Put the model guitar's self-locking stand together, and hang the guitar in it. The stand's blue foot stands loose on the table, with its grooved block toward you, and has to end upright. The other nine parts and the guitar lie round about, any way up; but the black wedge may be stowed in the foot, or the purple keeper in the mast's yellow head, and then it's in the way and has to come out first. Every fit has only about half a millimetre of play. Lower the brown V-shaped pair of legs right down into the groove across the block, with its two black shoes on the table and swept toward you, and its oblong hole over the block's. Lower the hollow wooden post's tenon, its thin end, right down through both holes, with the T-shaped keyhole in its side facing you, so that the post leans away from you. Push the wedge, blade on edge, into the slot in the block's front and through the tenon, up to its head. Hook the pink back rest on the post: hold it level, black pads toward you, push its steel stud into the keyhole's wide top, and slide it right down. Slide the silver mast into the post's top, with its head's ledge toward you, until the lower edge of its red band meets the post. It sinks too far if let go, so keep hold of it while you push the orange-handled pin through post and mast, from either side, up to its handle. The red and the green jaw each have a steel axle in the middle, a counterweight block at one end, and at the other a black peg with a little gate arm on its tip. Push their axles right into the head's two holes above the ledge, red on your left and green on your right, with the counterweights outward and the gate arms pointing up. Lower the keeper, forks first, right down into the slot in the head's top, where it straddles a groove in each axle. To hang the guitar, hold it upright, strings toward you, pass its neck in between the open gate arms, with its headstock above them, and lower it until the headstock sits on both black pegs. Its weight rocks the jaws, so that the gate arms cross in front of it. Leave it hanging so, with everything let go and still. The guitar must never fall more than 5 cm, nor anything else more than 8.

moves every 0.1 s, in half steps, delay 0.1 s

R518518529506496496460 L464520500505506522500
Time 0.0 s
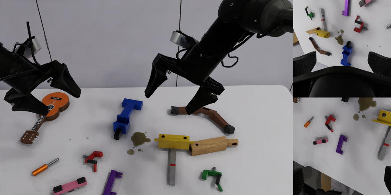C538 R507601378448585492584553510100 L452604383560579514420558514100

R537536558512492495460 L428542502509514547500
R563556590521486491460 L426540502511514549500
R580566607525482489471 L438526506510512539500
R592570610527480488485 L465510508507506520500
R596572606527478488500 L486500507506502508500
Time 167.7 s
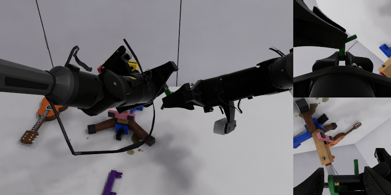C538 R511611388416548524451450429049 L507603396549550571429571500011

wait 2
R518488497 L496498498515508519490
R538476494502500500500 L492494496530516538490
R551452513510506503500 L486492495545524557490
R556438531518510503500 L482490495554528567490
R521418555527504512500 L478484493558528574490
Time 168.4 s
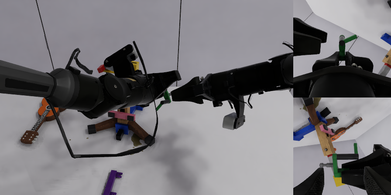C538 R516605390415545528450451428049 L506603396547549574417552518011

R488400571533496518500 L478480493560528576490
R448398567533484524500 L477478491557528580490
R424408560530474528500 L473480490557526580490
R434442536519476521500 L471482488555524581490
R455466521511484515500 L469484486553522581490
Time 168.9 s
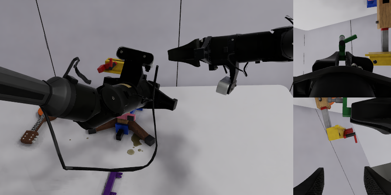C538 R511585403408526530461461416049 L502602394540542581413490548011

R477490509506492506500 L471482484553522583490
R490500507 L469480484553520583490
R494504506 L469478484551518585490
R496504506 L469478484551516585490
R498504506 L467476490551514587490
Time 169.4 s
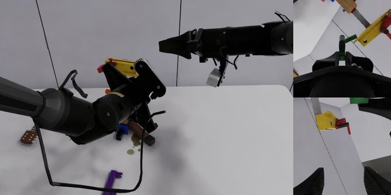C538 R507582404406521527467463413049 L496601391532533589453424545011

R498504506 L462476498551510585490
R498504504 L465474508546506575490
L471474514542504565490
L483482523530502542490
L490494529517500525490
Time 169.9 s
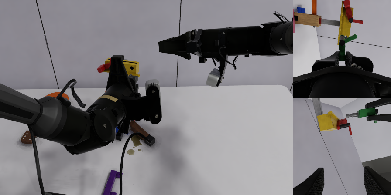C538 R506583405406521527467463413049 L490598393526520594501402521011

L497500524507500510490
L499496518
L499496510
L502496504
L500496502
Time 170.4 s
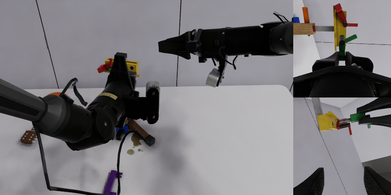C538 R506583405406521527467463413049 L490599396525519595506402518012

L500496502
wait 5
L502502502
L506504504
L506504506
L504502506
L500500504
hold
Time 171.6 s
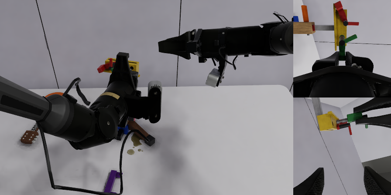C538 R506583405406521527467463413049 L491599397525519595506402518012

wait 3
L500500502
L502500504
L502500506
L502500508
L502502506
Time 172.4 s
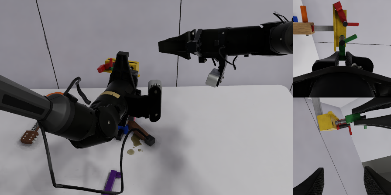C538 R506583405406521527467463413049 L490599398525518595505402517012

L504502506
L504504506
L504504506
L504504502
L502504500
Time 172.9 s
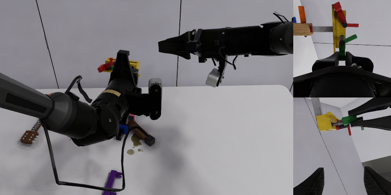C538 R506583405406521527467463413049 L491599400525518595505402517012

hold
hold
hold
hold
hold
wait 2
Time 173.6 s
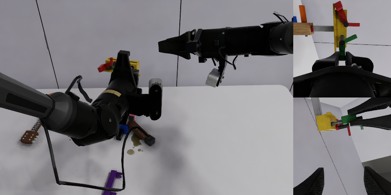C538 R506583405406521527467463413049 L491599399525518595505402517012

L502498502
L504498504
L502498504
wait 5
L500502506
L501502512
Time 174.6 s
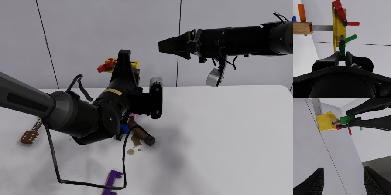C538 R506583405406521527467463413049 L491599400525518595505402518012

L499502512
L501502512
L503502514
L503502510
L503504510
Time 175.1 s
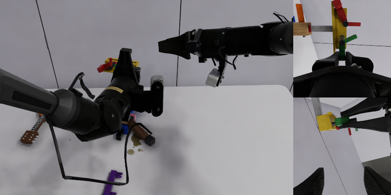C538 R506583405406521527467463413049 L492600403525518595505402518012

L503504512
L503502510
L504502506
hold
hold
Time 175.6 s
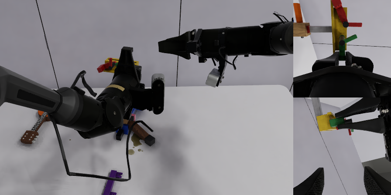C538 R506583405406521527467463413049 L492600404525518595505402518012

hold
hold
L498500500500500500521
L498498500500500500521
L498498500500500500515
hold
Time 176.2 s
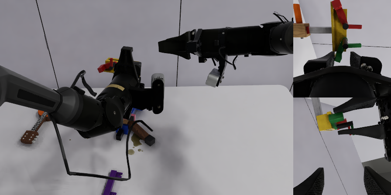C538 R506583405406521527467463413049 L492600405525518595505402518031

hold
hold
L498500468496500494500
L494502440491500487500
L502522430472500464500
L510538436455496443500
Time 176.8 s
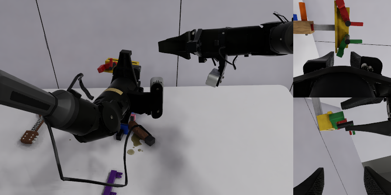C538 R506583405406521527467463413049 L492601400527521594502402521031

L515556445438492426500
L521568445429490422500
L523570443425484421540
L524568441422480423540
L523558447424476425540
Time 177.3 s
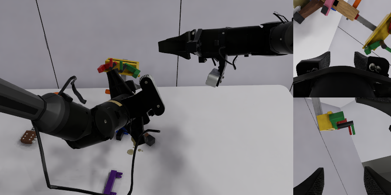C538 R506583405406521527467463413049 L496610389536543583457429556055

L525550453424474427526
L518546463424468431513
L514542471424464435500
L505540476423458441500
L501544476421454447500
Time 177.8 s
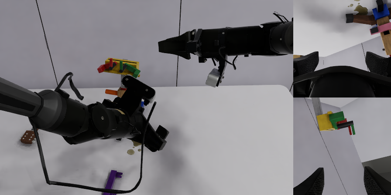C538 R506583405406521527467463413049 L500620380546564561421499561091

L496546472419448453500
L494546468416446457500
L494540468420446461500
L495528476439456474500
L492528473439456478500
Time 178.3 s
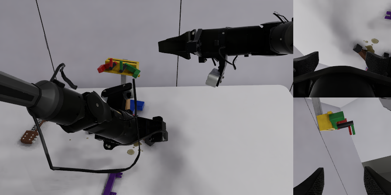C538 R506583405406521527467463413049 L499626376548577542412543521091

L484530471435448482500
L476534465425440482500
L464536466422430489500
L456536465426428496500
L446534469430424504500
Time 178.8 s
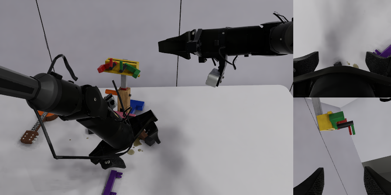C538 R506583405406521527467463413049 L494632371544587522421549463091

L438534468433420510500
L430532472439416518500
L423528473442414525500
L427530476452420525500
L435534478460428526500
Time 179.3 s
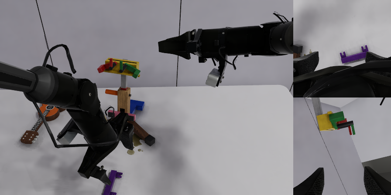C538 R506583405406521527467463413049 L479638367525597503461513409091

L459532484475454519500
L479528489485474511500
L492518494494490504500
L496510494
L498506496
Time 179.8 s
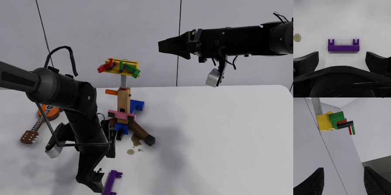C538 R506583405406521527467463413049 L473642365518598497480501402091

L498506494
L498506494
L498506494
L498506494
L498506496
L498504496
L500502498
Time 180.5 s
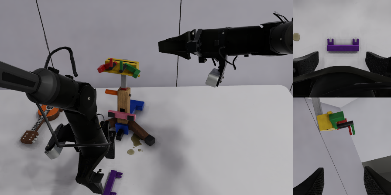C538 R506583405406521527467463413049 L473642365517598497480500402091

L500502498
hold
L502514498
L504522498
L504526498
L508522500
L508518500
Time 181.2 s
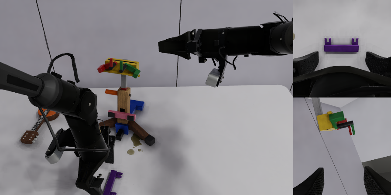C538 R506583405406521527467463413049 L472646364516599496481499402091

L510518501
L510516499
L510512499
L510510497
L508510496
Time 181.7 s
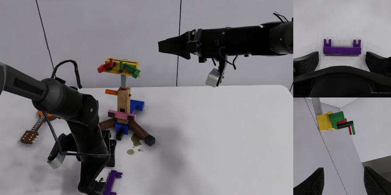C538 R506583405406521527467463413049 L473650364516599496482499402091

L508508498
L508504498
L508500498
L508498498
L508498498
L508498498
L506498498
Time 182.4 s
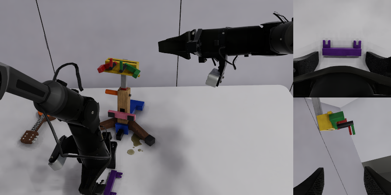C538 R506583405406521527467463413049 L473651364516599496482499402091

hold
L502500500500500500460
L500500500500500500460
L500500502500500500460
L500500502500500500460
